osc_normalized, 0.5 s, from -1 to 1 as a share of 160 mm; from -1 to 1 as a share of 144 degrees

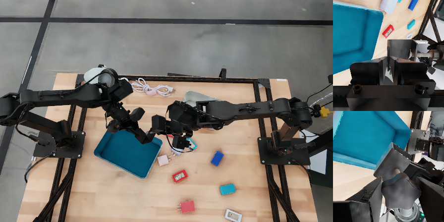R -11 50 242, 0 73 -69, -11 68 72, 36. L -1 134 188, -48 -62 -63, 3 -72 69, 4. Camera -302 10 1039, 42 2 -91, 3 -100 0

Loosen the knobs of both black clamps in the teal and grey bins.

[-0.001, -0.006, 0.003, -0.012, -0.338, 0.328, 0.44, 0.013, 0.003, 0.001, -0.002, 0.033, -0.035, 1.00]
